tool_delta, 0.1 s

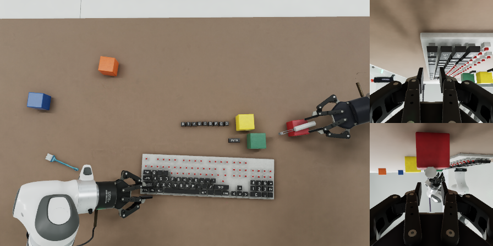R 383 781 81, -90 34 -26, 27 -2 -96, 36. L -118 811 -127, 81 59 -3, 4 0 100, 28. Camera 867, 0 99 11, 100 0 0

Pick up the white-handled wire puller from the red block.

R516497507498500497499 L512504506501499499501
